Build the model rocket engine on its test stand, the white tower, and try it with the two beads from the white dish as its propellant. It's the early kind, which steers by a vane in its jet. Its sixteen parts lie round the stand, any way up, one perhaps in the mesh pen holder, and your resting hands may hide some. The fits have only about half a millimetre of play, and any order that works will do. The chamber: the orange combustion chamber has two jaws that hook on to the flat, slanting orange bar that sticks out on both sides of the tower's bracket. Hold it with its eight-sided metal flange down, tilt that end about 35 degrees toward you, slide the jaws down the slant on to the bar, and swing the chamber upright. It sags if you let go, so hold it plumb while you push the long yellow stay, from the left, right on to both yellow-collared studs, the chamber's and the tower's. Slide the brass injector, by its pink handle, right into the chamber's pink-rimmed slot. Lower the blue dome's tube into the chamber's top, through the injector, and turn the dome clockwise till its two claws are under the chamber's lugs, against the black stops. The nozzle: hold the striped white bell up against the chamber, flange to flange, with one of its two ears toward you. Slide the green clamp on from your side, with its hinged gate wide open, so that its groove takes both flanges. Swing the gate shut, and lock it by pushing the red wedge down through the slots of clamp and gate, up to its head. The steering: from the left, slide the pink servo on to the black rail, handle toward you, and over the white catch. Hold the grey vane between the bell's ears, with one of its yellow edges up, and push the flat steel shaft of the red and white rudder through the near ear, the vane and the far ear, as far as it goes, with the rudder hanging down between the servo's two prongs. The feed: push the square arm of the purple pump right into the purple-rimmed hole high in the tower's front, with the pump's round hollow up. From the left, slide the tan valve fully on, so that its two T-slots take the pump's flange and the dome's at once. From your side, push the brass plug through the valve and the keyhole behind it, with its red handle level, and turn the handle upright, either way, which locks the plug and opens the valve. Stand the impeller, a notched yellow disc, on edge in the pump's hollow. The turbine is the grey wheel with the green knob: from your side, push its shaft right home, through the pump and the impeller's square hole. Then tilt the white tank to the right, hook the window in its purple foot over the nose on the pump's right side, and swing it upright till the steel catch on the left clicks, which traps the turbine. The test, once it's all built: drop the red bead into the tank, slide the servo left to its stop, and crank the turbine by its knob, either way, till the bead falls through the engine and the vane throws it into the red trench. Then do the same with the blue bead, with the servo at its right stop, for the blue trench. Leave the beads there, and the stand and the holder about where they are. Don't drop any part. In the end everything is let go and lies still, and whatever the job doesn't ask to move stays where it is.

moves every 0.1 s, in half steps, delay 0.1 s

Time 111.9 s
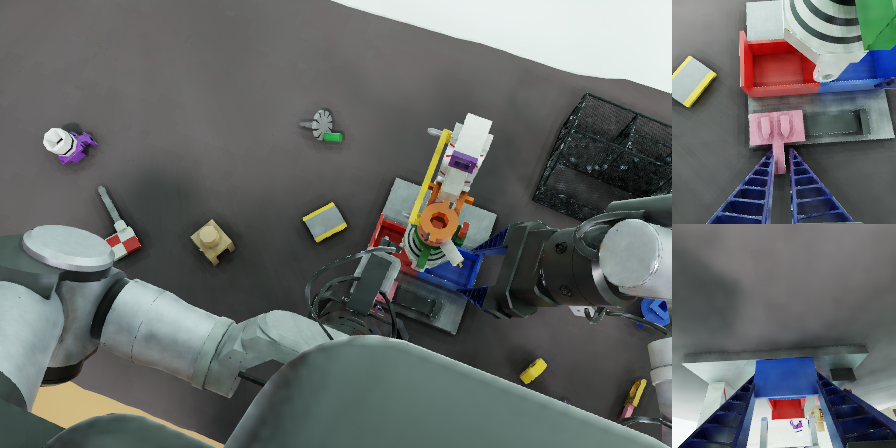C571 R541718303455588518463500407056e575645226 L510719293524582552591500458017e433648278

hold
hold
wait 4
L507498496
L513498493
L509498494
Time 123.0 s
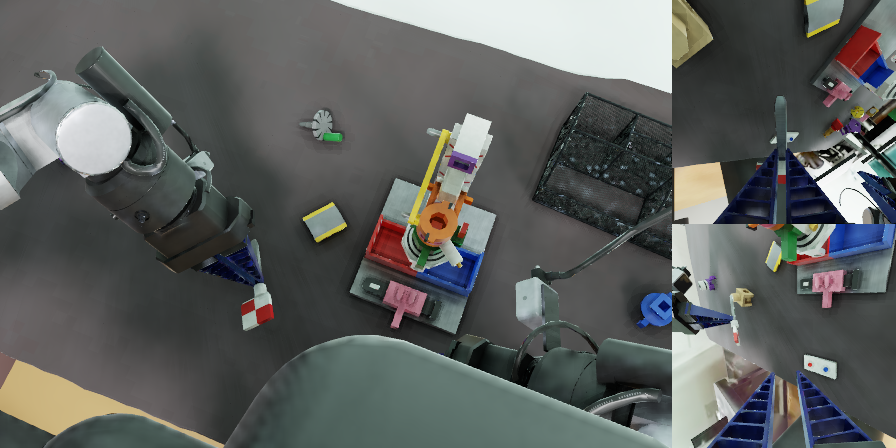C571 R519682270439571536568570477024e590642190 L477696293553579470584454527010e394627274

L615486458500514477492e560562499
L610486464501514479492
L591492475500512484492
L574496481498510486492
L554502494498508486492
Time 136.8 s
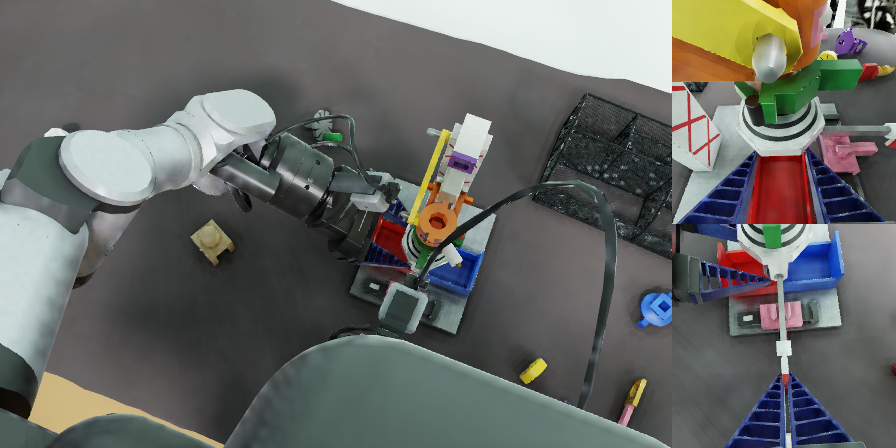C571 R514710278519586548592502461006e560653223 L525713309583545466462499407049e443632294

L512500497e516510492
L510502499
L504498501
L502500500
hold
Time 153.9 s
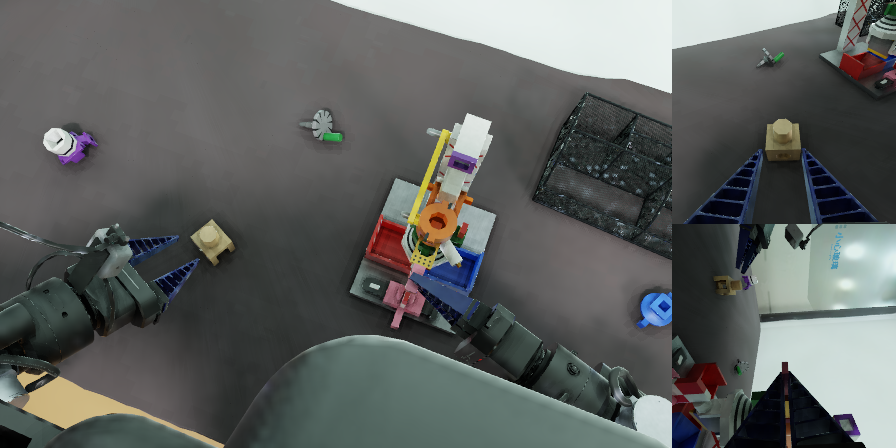C571 R518685293418498557502400499006e560658192 L449708309567543560567500425041e378622236

hold
R506500507
R508500515
R509500518
R509500518
R507500513
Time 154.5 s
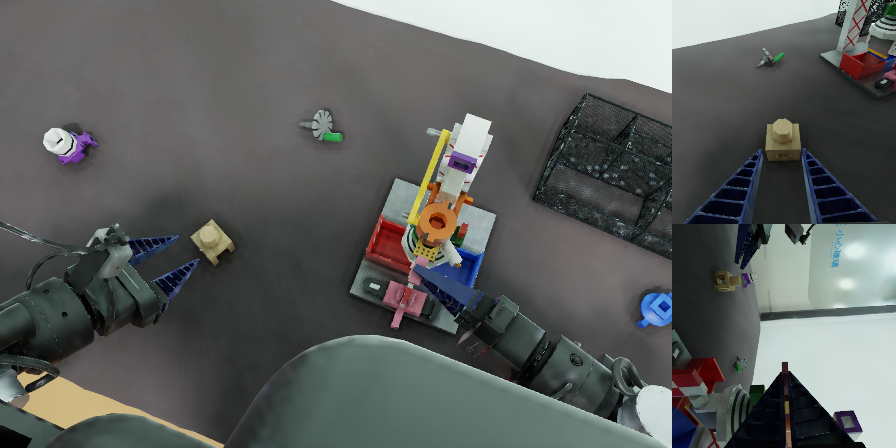C571 R519685297418498557502400499006e562658195 L449708309567543560567500425041e378622236

R504500509e518494506
R505500511e520494505
R504500509
R504500507
R504500507
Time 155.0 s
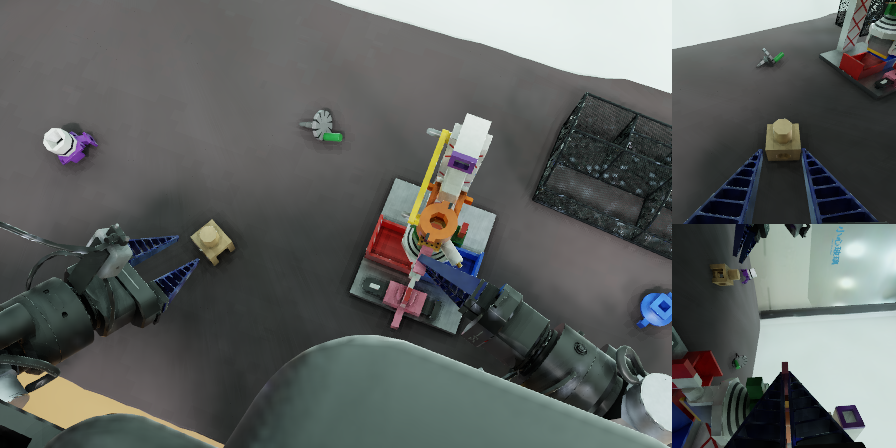C571 R521685299418498557502400499006e564657197 L449708309567543560567500425041e378622236

R504498509
R501498506
R500498502
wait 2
R500500502500500500514
R500500502500500500509
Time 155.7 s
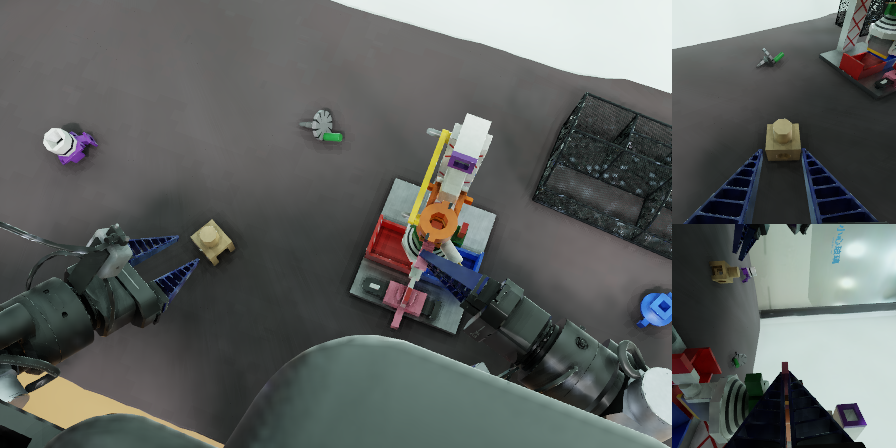C571 R521685300418498557502400499007e565657199 L449708309567543560567500425041e378622236

R502500500500500500505
hold
R514500490
R525500483
R527500475504504493500
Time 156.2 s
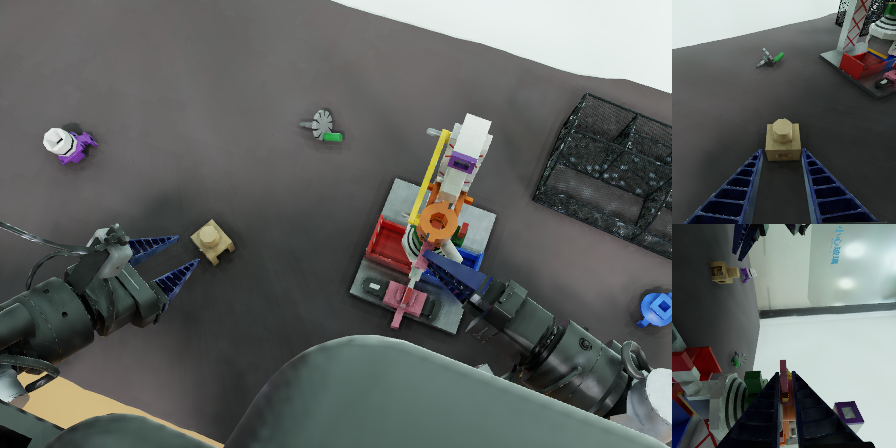C571 R523684299418498557502400499014e565656197 L449708309567543560567500425041e378622236

R521496468509508487500
R516494459518512473529e503492423
R511492456525514459529e497486408
R509494454526510448516
R519494460529508443500
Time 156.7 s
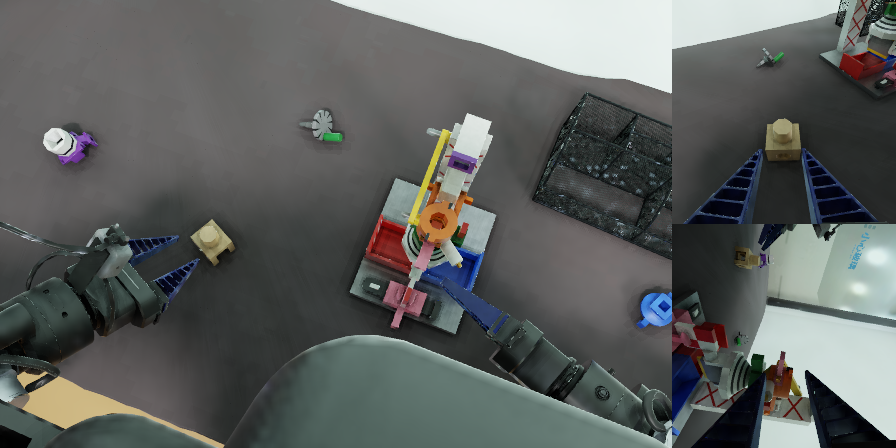C571 R528684289425511566471406483042e566654180 L449708309567543560567500425041e378622236

R528496466528504441500
R529500470526500440500
R531502476525496438500
R532504479524494438500
R535506483522490439500
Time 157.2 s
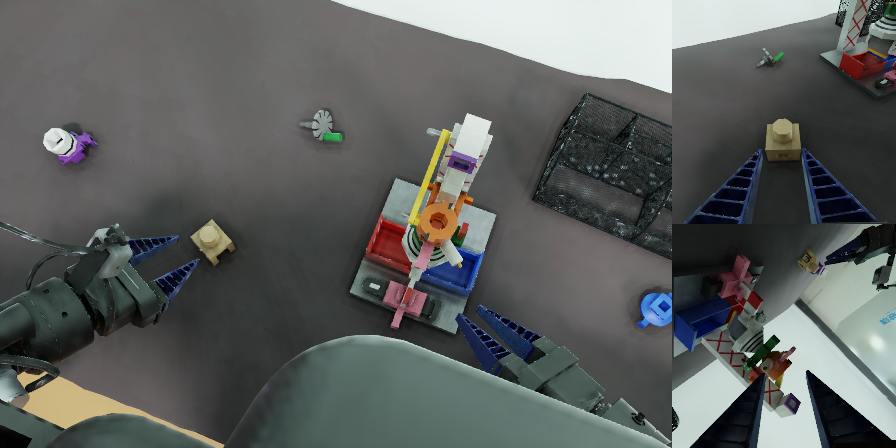C571 R535684282436532570430439464043e567648167 L449708309567543560567500425041e378622236

R537506482522488439500
R537506484519486437500
R537508484517484438500
R538508488518482440500
R539510490515480438500
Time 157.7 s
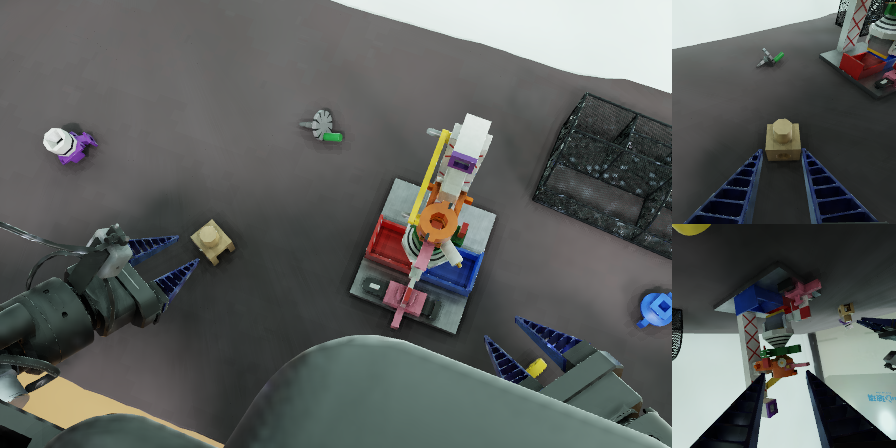C571 R546687278454554571416500445043e573642162 L449708309567543560567500425041e378622236

R539510492513478439500
R539510492513478439500
R542512494511478437500
R540512494508476440500
R538512495506476441500
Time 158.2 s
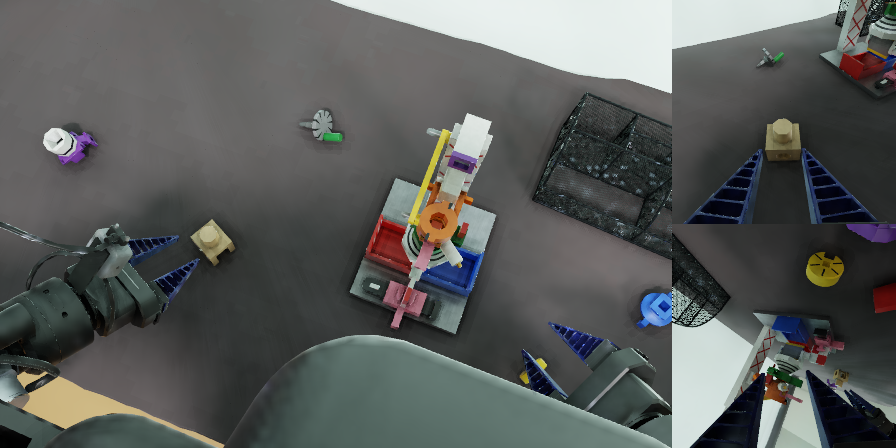C571 R556691277473566570441546434043e578638160 L449708309567543560567500425041e378622236

R539512498505476439500
R537514499501474440500
R539514500499474438500
R542516502499476438500
R540516502497478439500
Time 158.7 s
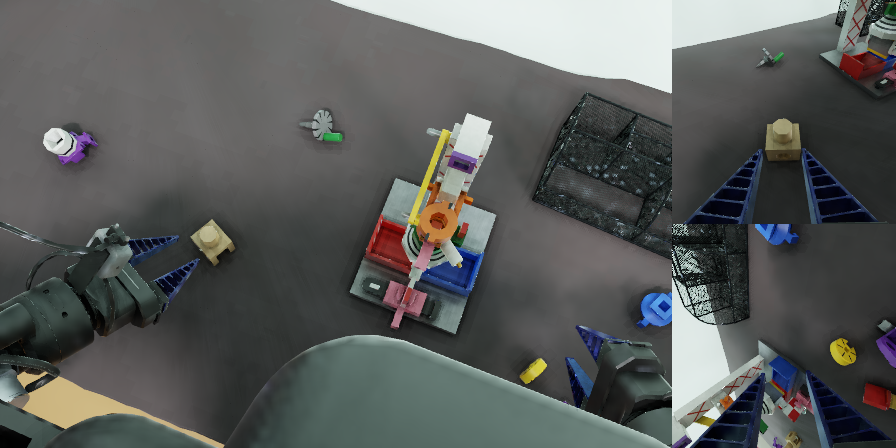C571 R569695276500574568492568427043e580638162 L449708309567543560567500425041e378622236

R519510501498488468500e507504511
R497502503e509496504
hold
hold
R521508503497490472500
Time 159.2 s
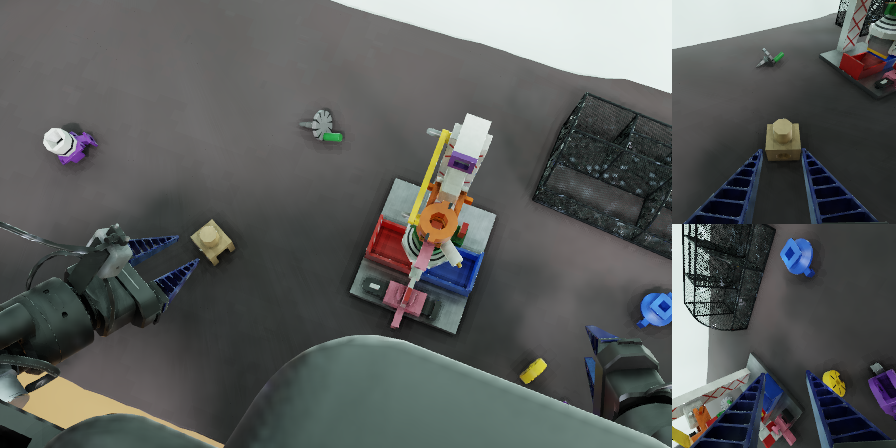C571 R573696277510573567511566426043e581639165 L449708309567543560567500425041e378622236

R543516506492482444500
R543522508489482439500
R542522512489484439500
R543524514487486441500
R543526514485490442500
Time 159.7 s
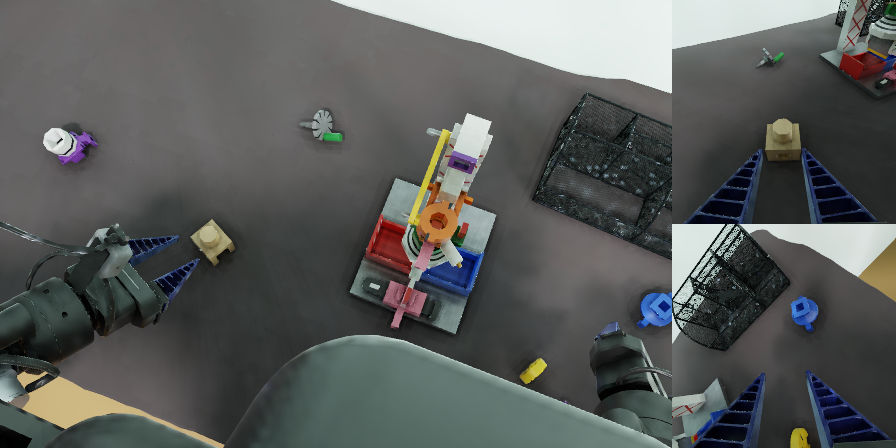C571 R585700279537566565552544426043e579644171 L449708309567543560567500425041e378622236

R538524513485494450500
R530524513485496458500
R526518512489498466500
R519516512491498471500
R517512508490500478500
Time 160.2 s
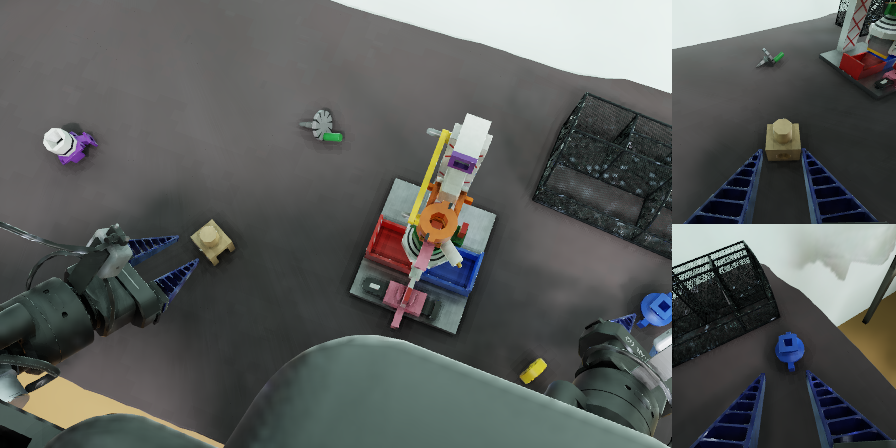C571 R595705282560553560566510426043e574651180 L449708309567543560567500425041e378622236

R513510509492500484500
R511510512496500491500
R513512511
R508508506
R502502501
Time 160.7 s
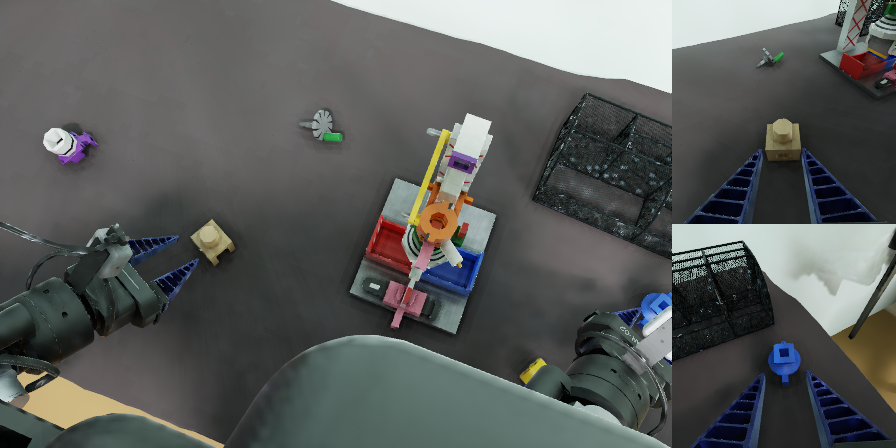C571 R598708285565549558567499426043e572653185 L449708309567543560567500425041e378622236

hold
hold
R509508512
R518514520500500502500
R518512516
R518510512
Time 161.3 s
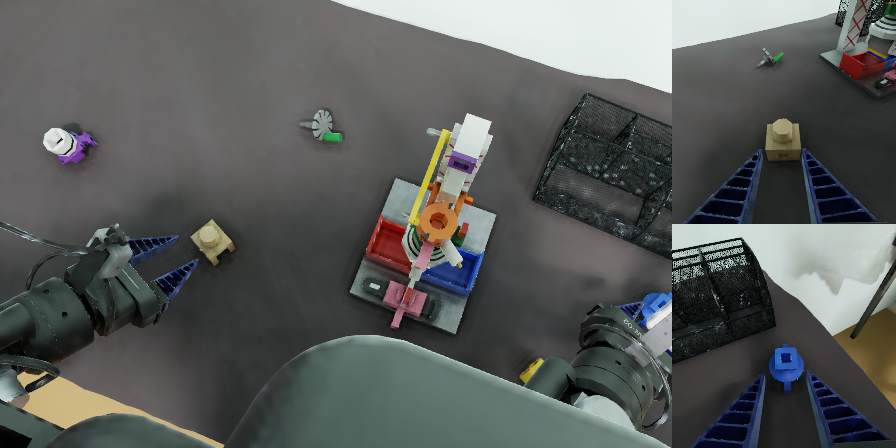C571 R600710287564550558567500426043e573653187 L449708309567543560567500425041e378622236

R515510511
R513508509
R510506508
R508506508
R508506508
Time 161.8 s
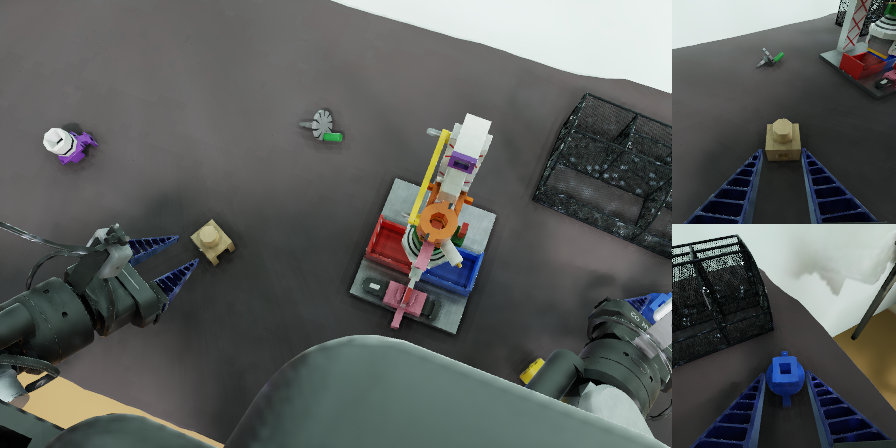C571 R604712290564550558567499426043e574653190 L449708309567543560567500425041e378622236

R508506506
R506504507
R503502503502502501472
R500502502502500501472
R500502500500500500484
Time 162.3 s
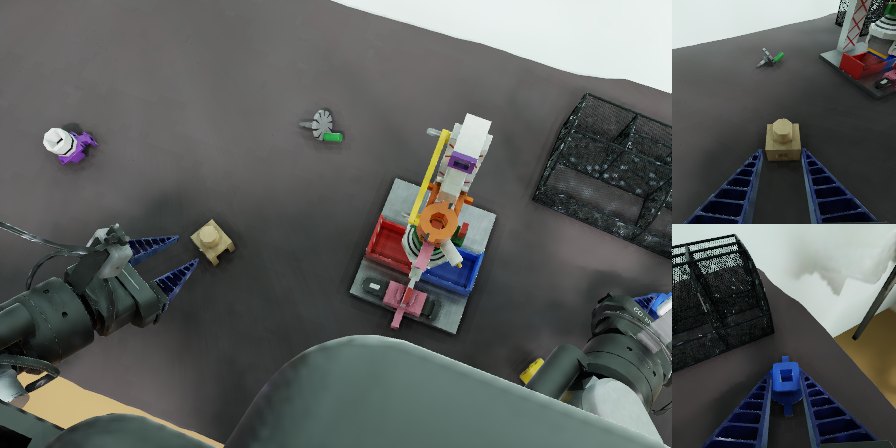C571 R605713292564549559567501426025e574653191 L449708309567543560567500425041e378622236

R501502498498500500490
R501502498498500500490
R501502498500502500490
hold
hold
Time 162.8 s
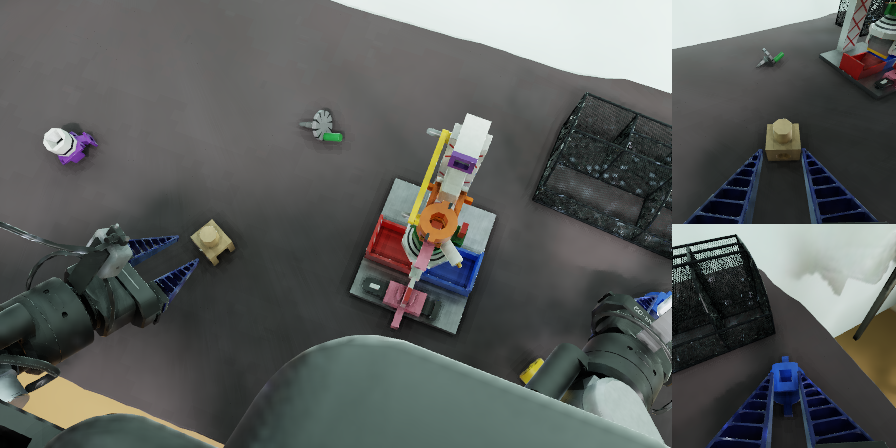C571 R605713292564550558567501426025e574653191 L449708309567543560567500425041e378622236

hold
hold
R501488498
R501472498
R500454502500498500490
R499446502500496500490
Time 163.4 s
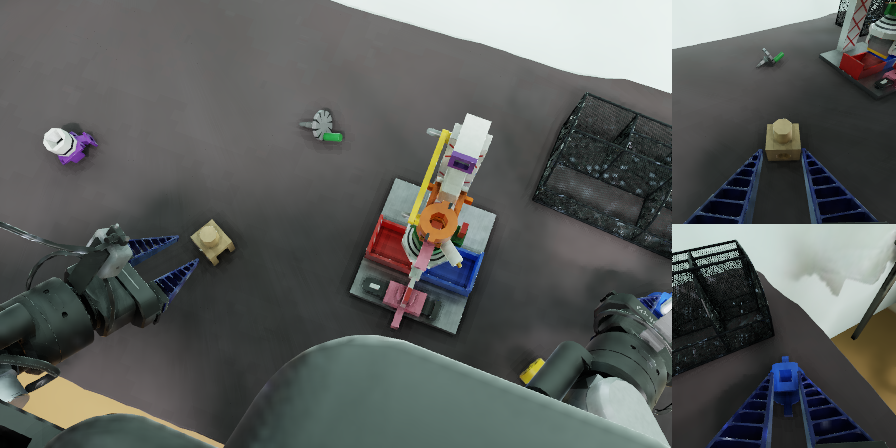C571 R605708291564550558567500425025e577651191 L449708309567543560567500425041e378622236

R475444500486480503490
R451446496475464506490
R425430505477458506490
R405424508477458506490
R392424515482462509490
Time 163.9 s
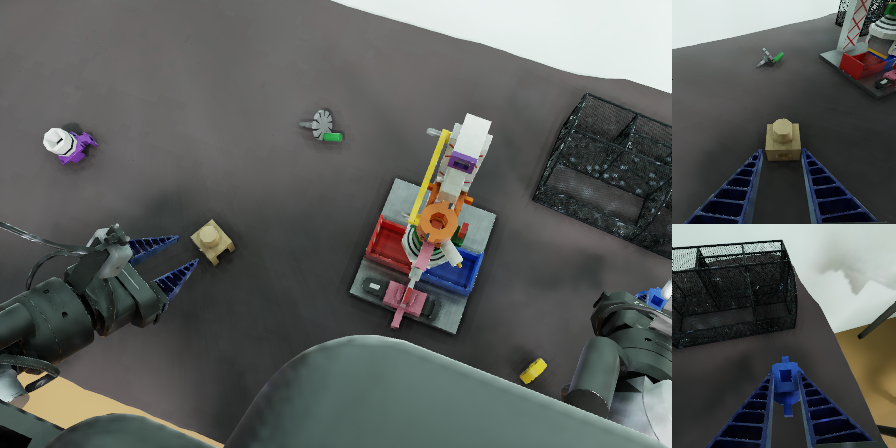C571 R589694290544567561585491449025e585645192 L449708309567543560567500425041e378622236

R393428517485466508490
R392432521489468507490
R389434526492470508490e482508577
R390436528496472509490e475508581
R391438532501474510490
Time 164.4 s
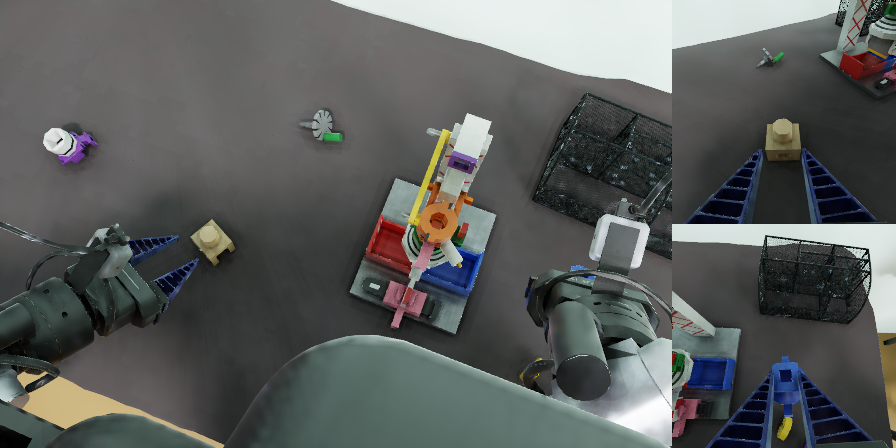C571 R564680294523576561596493473025e586644207 L449708309567543560567500425041e378622236

R391442534504474509490
R390444536508474508490
R392452540515474509490e486486557
R398458545521474509490e494484541
R426478542526476506490
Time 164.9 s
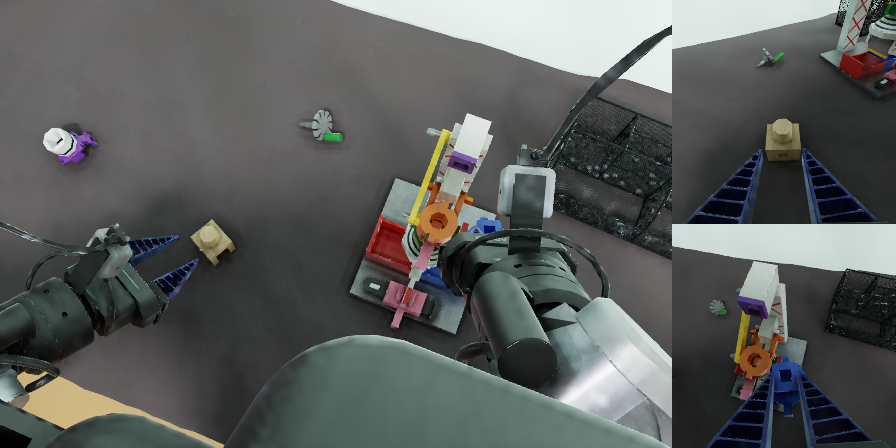C571 R536666303501572570600503496025e580644223 L449708309567543560567500425041e378622236

R445490537530478505490
R476510519525482500490
R495518512522486498490
R505524503516490498490
R507526496510492499490
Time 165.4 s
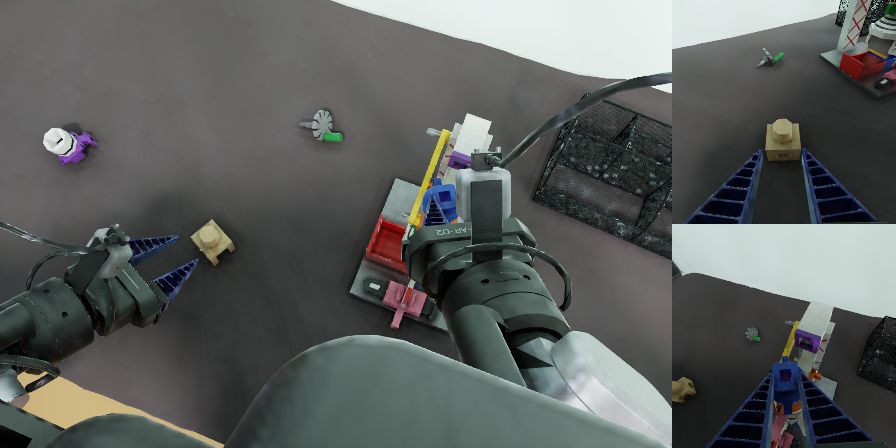C571 R526666311486552584599504514025e583644216 L449708309567543560567500425041e378622236

R503524497504496499490
R503524497
R498510499
hold
hold
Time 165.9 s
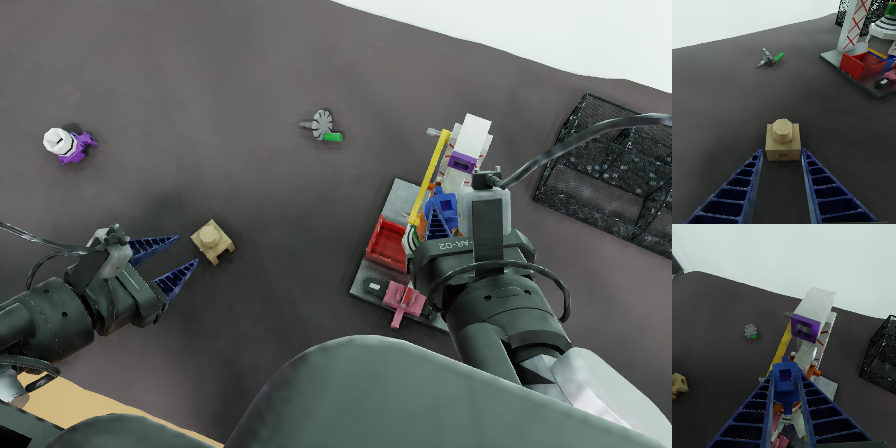C571 R527670310485551585599503515025e585645210 L449708309567543560567500425041e378622236

hold
R498502499
R498506499502498501490
R500508498
R503510497
R502508500
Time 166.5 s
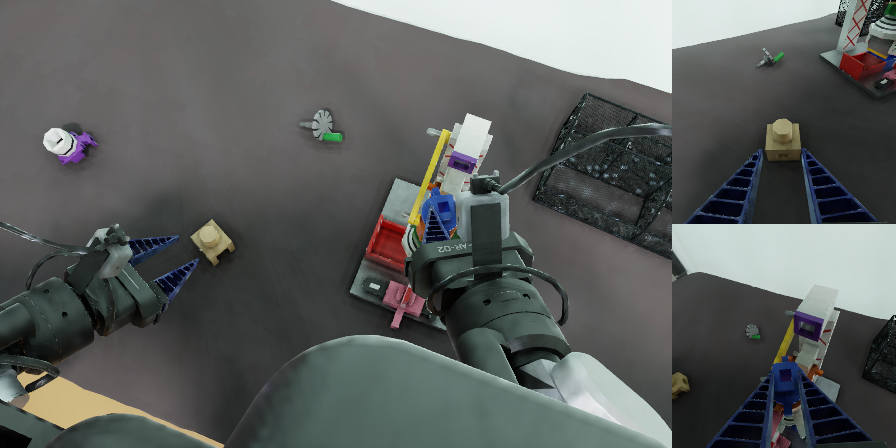C571 R527671310484550585599503516025e585645209 L449708309567543560567500425041e378622236

R502508500
R502506500
hold
hold
hold
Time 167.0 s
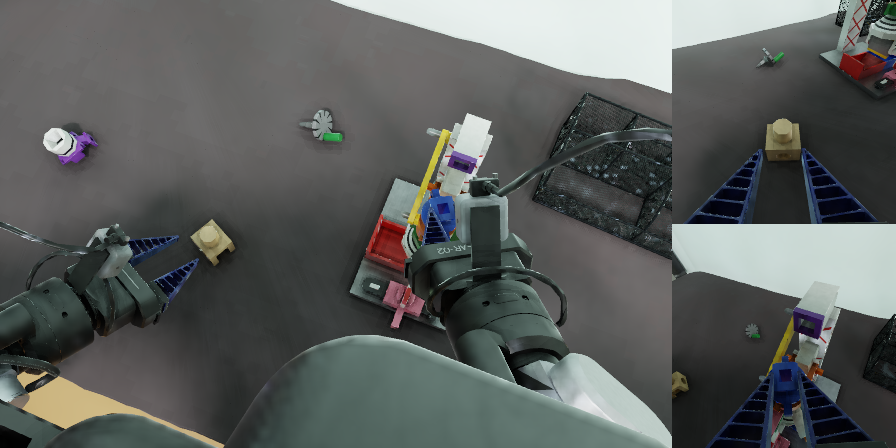C571 R527672310484549585599503517025e585645208 L449708309567543560567500425041e378622236

hold
R502508500
R500512500
R500512500
R500508500500502500490
R500510500
R500508500
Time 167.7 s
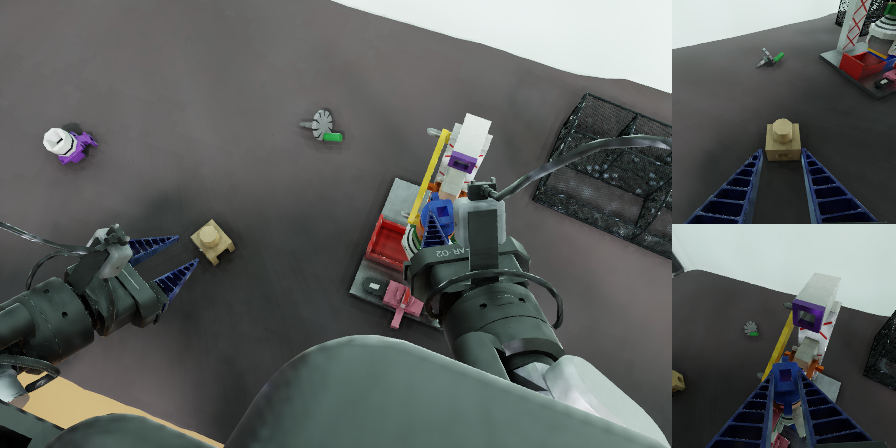C571 R527674310485550585599503516025e584646208 L449708309567543560567500425041e378622236

R500506500
R500506500
R500506500
R500506500
hold
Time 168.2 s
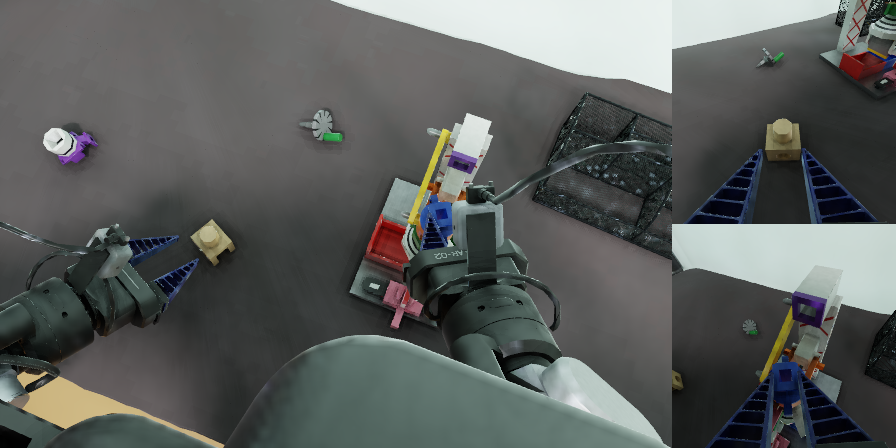C571 R527676310485549586599503516025e583647207 L449708309567543560567500425041e378622236

hold
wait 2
R500502500500512500490
R500502500498524500490
R501502498498528500490
R502502500500526500490
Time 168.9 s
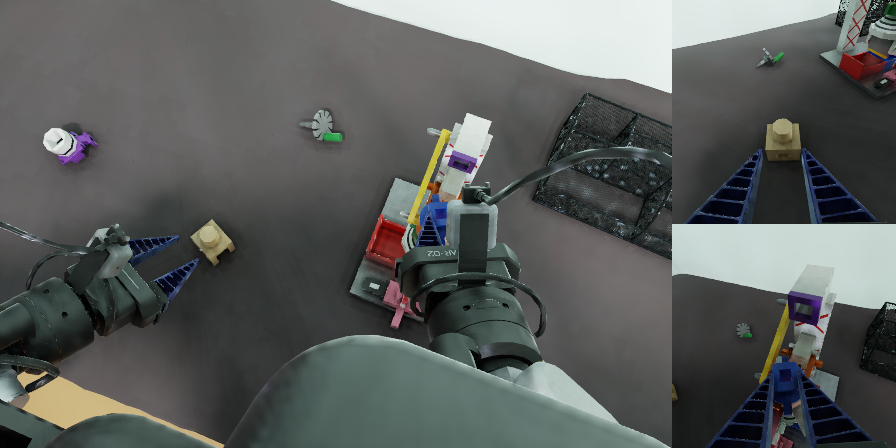C571 R527676310494549587600503504025e577650207 L449708309567543560567500425041e378622236

R500502498498526500490
R501502498498528500490
R500502500500526500490
R500502500500526500490
R501502498498526500490
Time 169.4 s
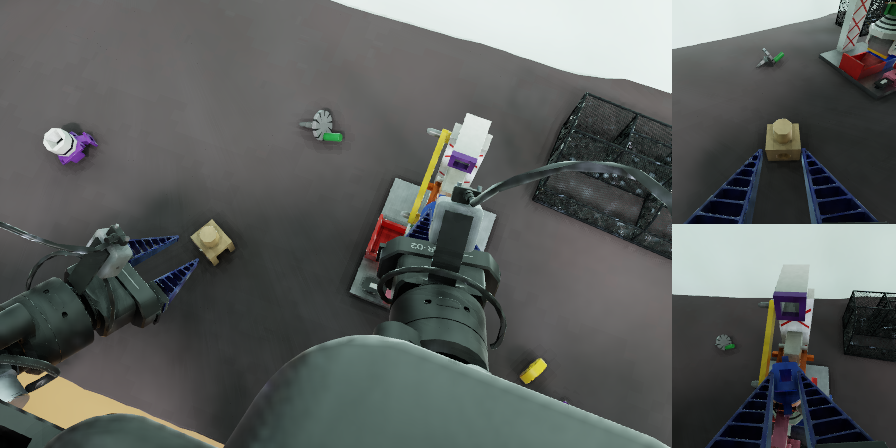C571 R527676310516549585598503479025e561656210 L449708309567543560567500425041e378622236

R501502498498526500490
R502502500498528500490e459498535
R502502500498528500490e462494537
R500502500500514498490
hold
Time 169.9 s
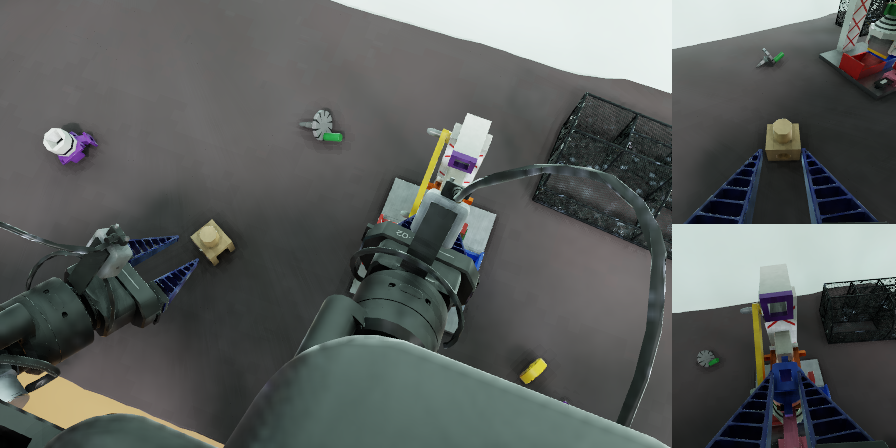C571 R527676310535550579590504457025e549657217 L449708309567543560567500425041e378622236

hold
hold
hold
R501500498498500500514
R501500498498500500509
hold
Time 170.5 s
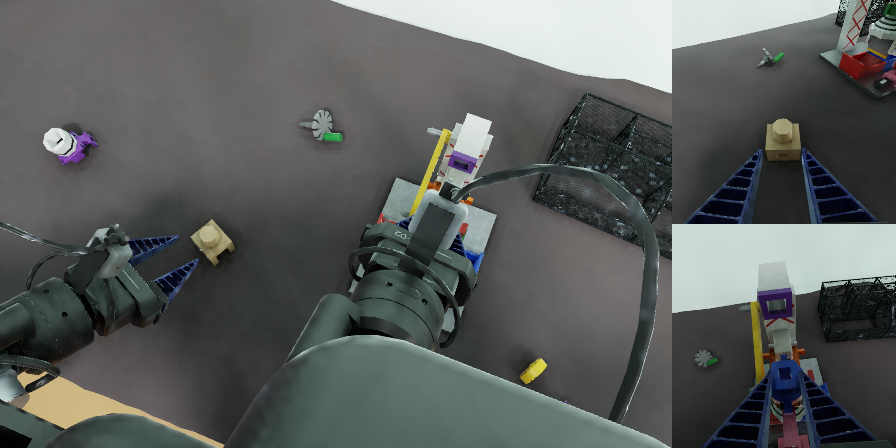C571 R527676310536551578590503457032e549657217 L449708309567543560567500425041e378622236

R500496502
R503482503
R503470503e507494519
R509462504504504507500e507494519
R517460502505508511500
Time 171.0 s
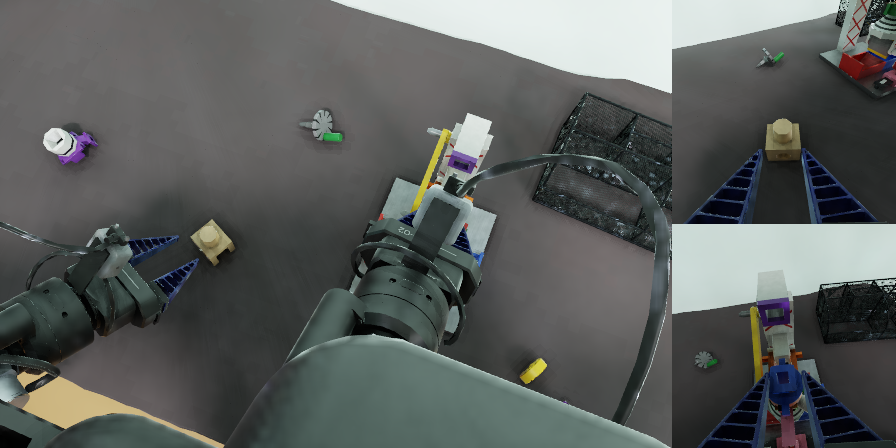C571 R528672310536551578590505456034e549657218 L449708309567543560567500425041e378622236

R539472492504520524500
R552480487506526533500
R555488480507528535500
R552494477506528532500
R542500479504524526509
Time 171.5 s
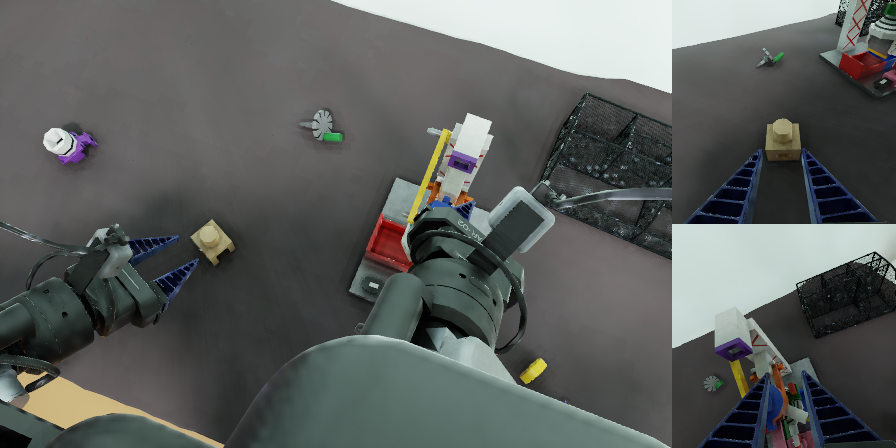C571 R539668307538557573575527440034e550657216 L449708309567543560567500425041e378622236

R534500481504520524509
R518498489503510514505e511500493
R505498497e511498503
hold
R497496503
